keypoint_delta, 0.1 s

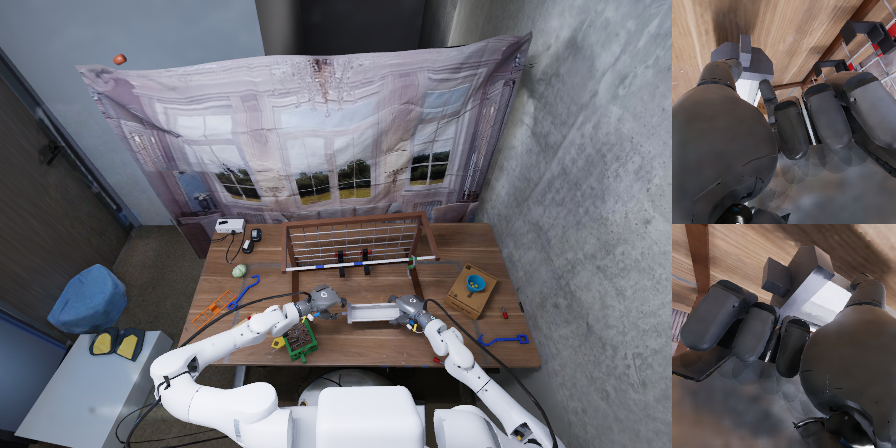R 192 1218 536, -24 97 11, 2 12 -99, 61, tips -58 -134 232, -57 -213 233, -17 -147 130, 6 -146 128, 25 -145 122. L -16 1183 534, 19 96 20, 53 -27 81, 26, tips -77 148 218, -78 182 219, -37 148 124, -17 150 124, 3 154 118. Camera 1346, -2 77 63, 100 3 0

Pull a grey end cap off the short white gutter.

R503502492499505459493493543t500500500i500500500 L499502505504499503513500488t500500500i500499500r500500500
